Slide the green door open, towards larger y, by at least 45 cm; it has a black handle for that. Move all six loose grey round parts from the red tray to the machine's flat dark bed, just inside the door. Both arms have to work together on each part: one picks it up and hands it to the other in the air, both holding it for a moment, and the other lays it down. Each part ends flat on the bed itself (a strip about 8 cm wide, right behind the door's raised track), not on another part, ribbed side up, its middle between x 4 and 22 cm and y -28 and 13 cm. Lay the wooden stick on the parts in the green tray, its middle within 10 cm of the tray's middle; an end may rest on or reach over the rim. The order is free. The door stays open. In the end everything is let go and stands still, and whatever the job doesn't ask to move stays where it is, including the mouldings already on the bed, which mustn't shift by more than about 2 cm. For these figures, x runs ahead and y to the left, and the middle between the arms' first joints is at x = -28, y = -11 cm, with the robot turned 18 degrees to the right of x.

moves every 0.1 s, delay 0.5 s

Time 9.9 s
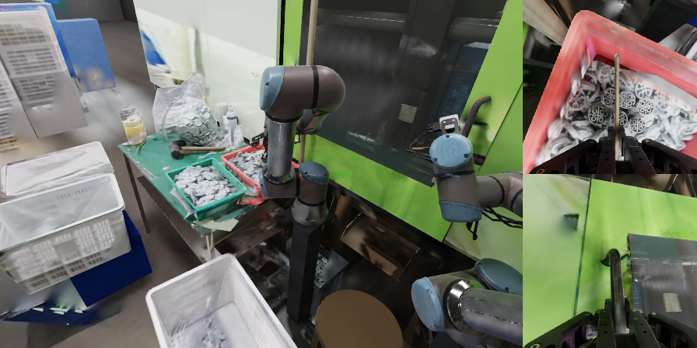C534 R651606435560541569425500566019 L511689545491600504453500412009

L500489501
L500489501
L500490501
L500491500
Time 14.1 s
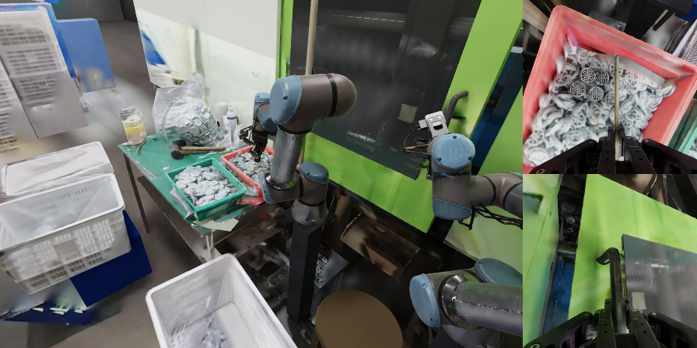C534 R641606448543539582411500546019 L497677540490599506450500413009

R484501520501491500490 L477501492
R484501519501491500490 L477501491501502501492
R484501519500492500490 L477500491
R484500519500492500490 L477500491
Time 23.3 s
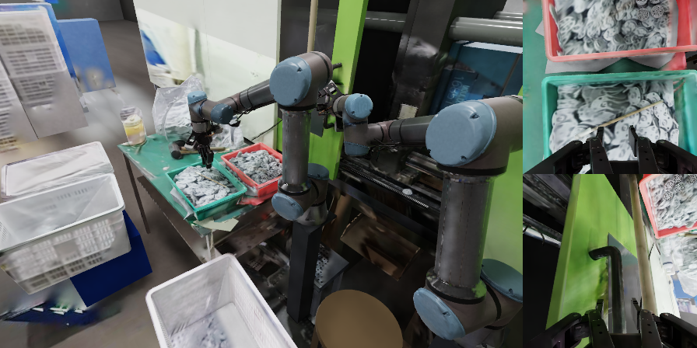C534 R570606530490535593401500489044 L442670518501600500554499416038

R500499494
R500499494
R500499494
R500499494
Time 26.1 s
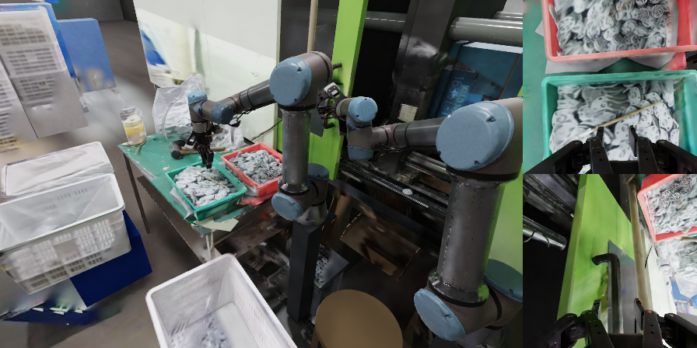C534 R571606522489536593401502487049 L442670518501600500554499416038

R509537444491486493500
R505524464494491496500
R503514480496495498500
R502507491498498499500
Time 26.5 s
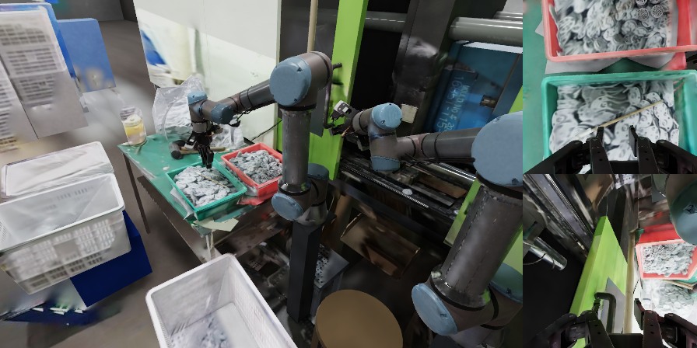C534 R577621501479553582408516465049 L442670518501600500554499416038

R501504496
R501502498
hold
hold
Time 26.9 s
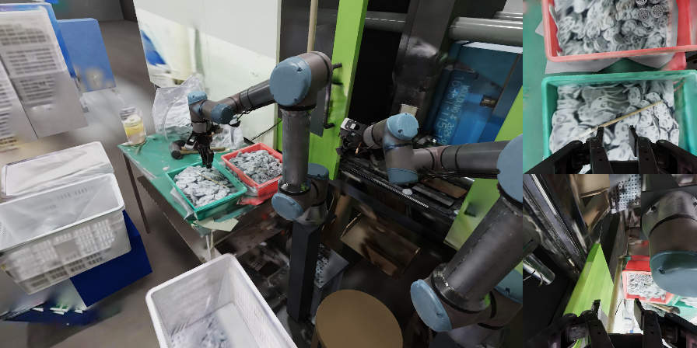C534 R579630486473562574414519452049 L442670518501600500554499416038

hold
hold
hold
L503500503500501501500
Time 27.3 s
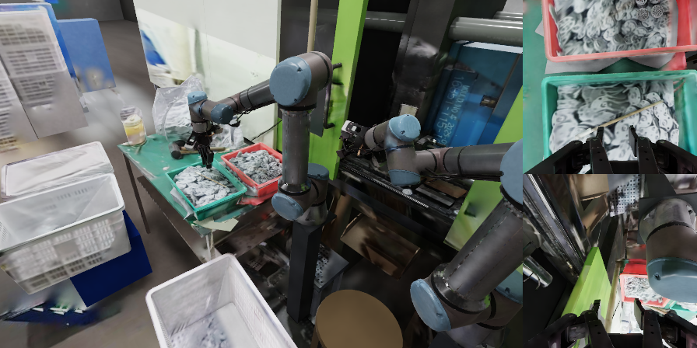C534 R580632484472563573415519451049 L442670518501600500554499416038

L514499513500506502500
L530499527500512503500
L551499542500520504500
L572500555501527506500
L592502561501534507500
L608505562502540508500
L619509557503544509500
L594509541502535507500
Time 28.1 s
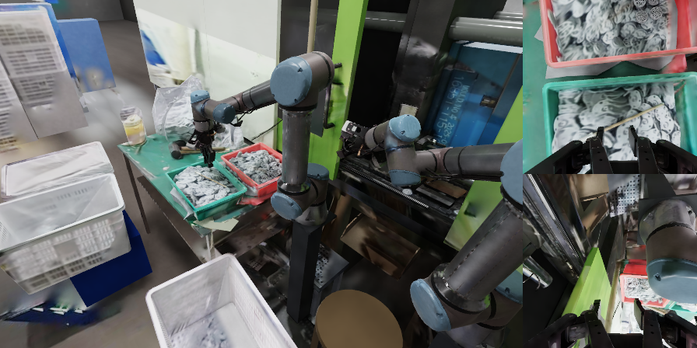C534 R580632484472563572415519451049 L445670521499600500550500414038

L596512533503536508500
L596516524504537508500
L600520519505540508500
L600524513506542507500
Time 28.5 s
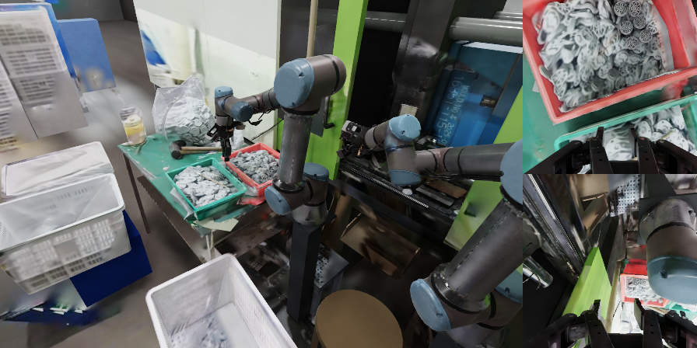C534 R580632484472563573415519451049 L461669533495600501530502405038

L592526507506541506500
L580526502505537505500
L564524499505531504500
L546519497504522503500
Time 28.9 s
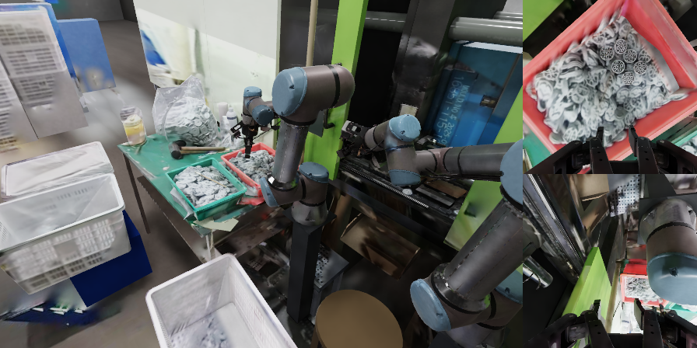C534 R580632484472563573415519451049 L489672545488599507494506400038

L529513497502514502500
L516508498501508502500
L508504499501504501500
L504503499
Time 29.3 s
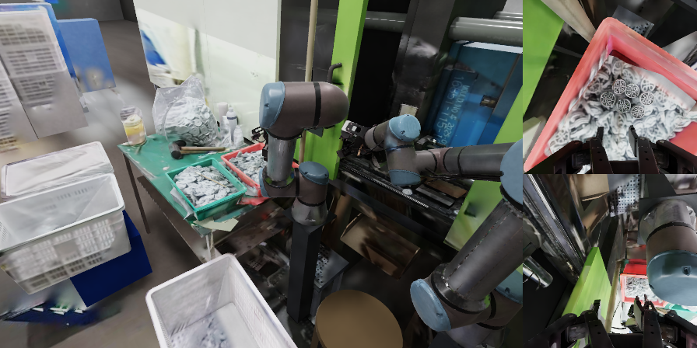C534 R580632484472563573415519451049 L512678547487598516461510408038

L502502499
hold
hold
hold
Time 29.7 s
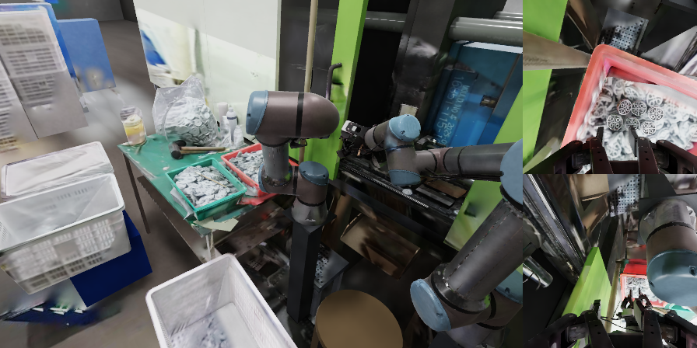C534 R580632484472563573415519451049 L520681547487597520448511415038

hold
hold
hold
L498505502498500498500
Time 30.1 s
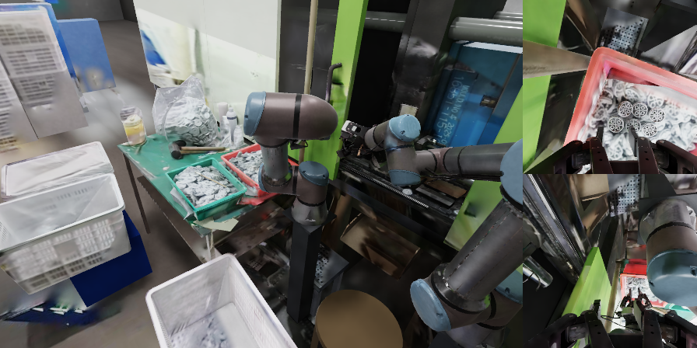C534 R580632484472563573415519451049 L521681547487597521447511416038

L498510503496500496500
L497515504495500495500
L497518505495500494500
L498519505497500495500
L498519505498500497500
L499516504
L499514503
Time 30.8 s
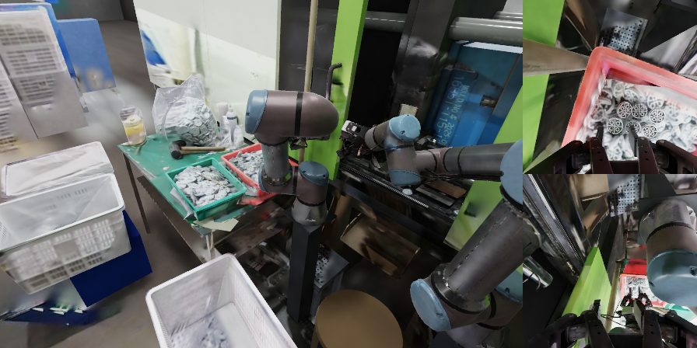C534 R580632484472563573415519451049 L521683547488597519447510416038

L499512502
L499511502
L500509501
L500507501
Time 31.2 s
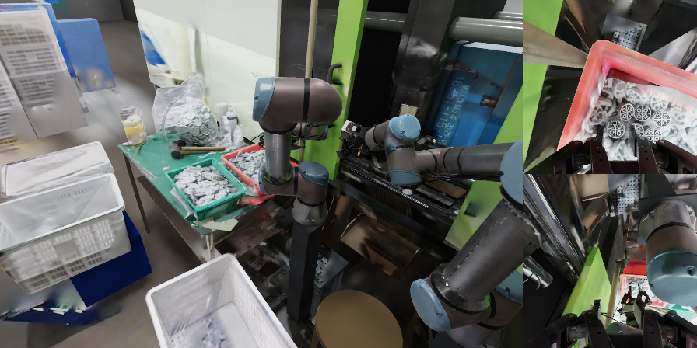C534 R580632484472563573415519451049 L520687548492598516448510415038

L500505500
L500503500
L500502500500501499480
L500501500500501499480
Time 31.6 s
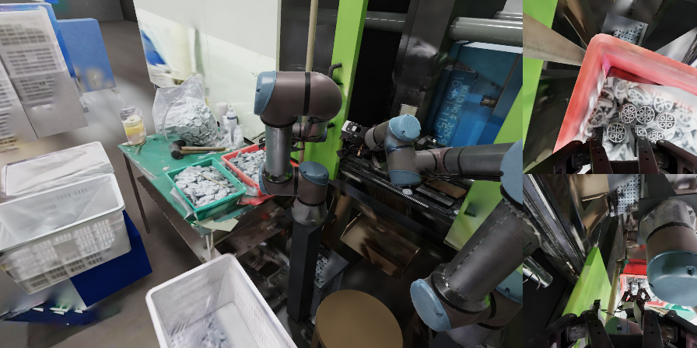C534 R580632484472563573415519451049 L520690548492598516448510415038

L500501500500500499480
hold
L500501500500500500490
L500501500499500500490
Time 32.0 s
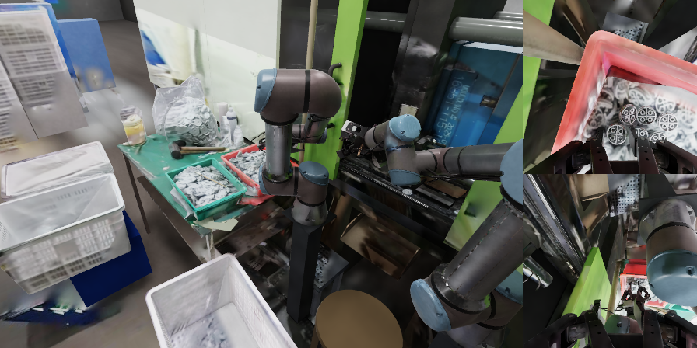C534 R580632484472563573415519451049 L520691549492598516448510415038

L500498499499500500490
L501496499
L501491498
L501487498
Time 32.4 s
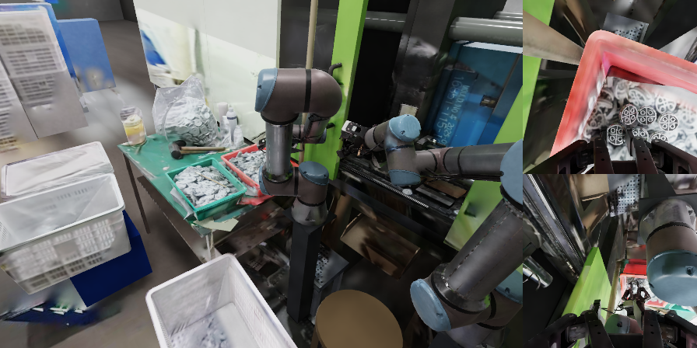C534 R580632484472563573415519451049 L520692549493598516448511415029

L501483499
L502481499
L502480498
L502480498
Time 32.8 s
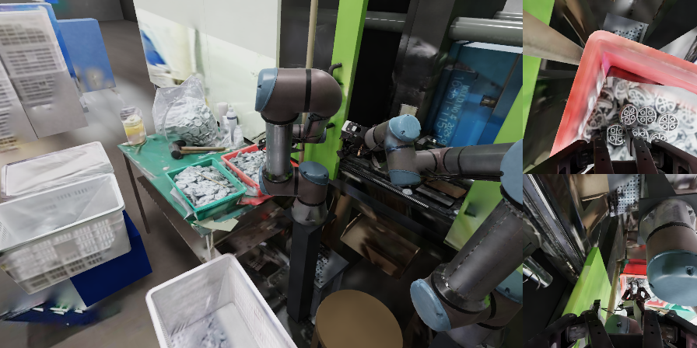C534 R580632484472563573415519451049 L520692548493599516448510415029

L502480497
L502480497
L501484498
L501488499
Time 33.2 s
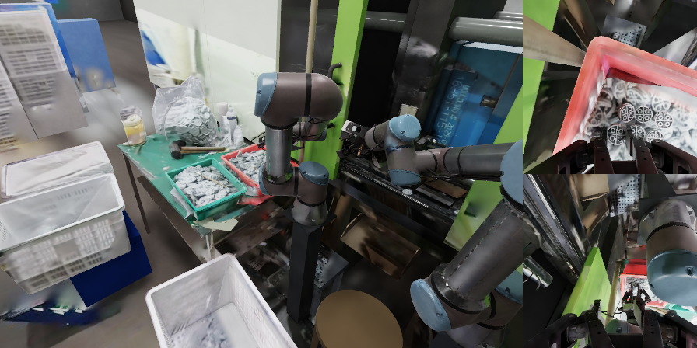C534 R580632484472563573415519451049 L520689548493599515448510415029

L500493500
L500495500
L500497500
L500498500
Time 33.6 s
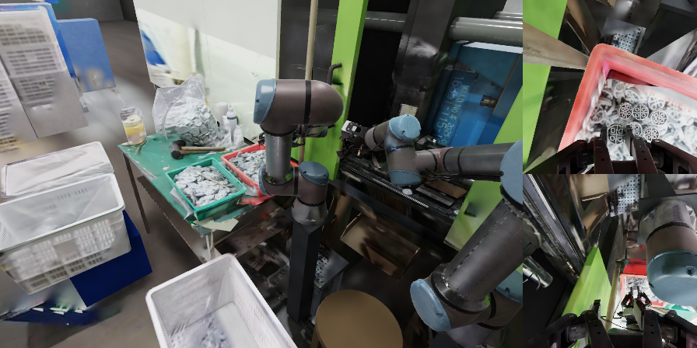C534 R580632484472563573415519451049 L520684547494599515448510415029

hold
hold
hold
hold
